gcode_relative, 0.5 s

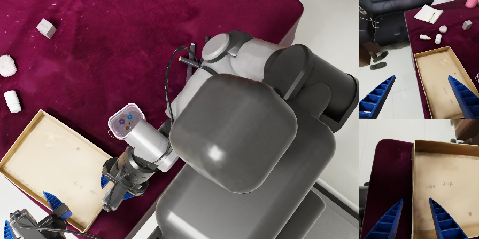R 224 182 58, 15 54 -83, 98 3 19, 47. L 333 327 237, 77 -19 -60, -26 -97 -3, 102. Camera 63 100 1492, 9 -12 -99, -81 -59 0

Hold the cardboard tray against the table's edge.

T1 G91 G1 X-0.8 Y0.8 Z-29.5 A-0.1 B-0.2 C0.2 S0.0
